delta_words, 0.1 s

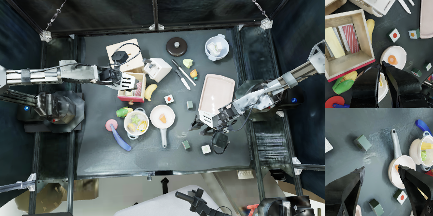R 136 847 99, -57 76 -31, -82 -51 27, 50. L -121 812 278, 49 86 11, 85 -45 -26, 0. Camera 981, -1 97 23, 100 1 0

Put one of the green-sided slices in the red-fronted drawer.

R right 26 down 25 near 33 tipaway 10 ccw 10 tipright 13 open 1 L left 20 down 13 away 14 tipnear 3 ccw 5 tipleft 18
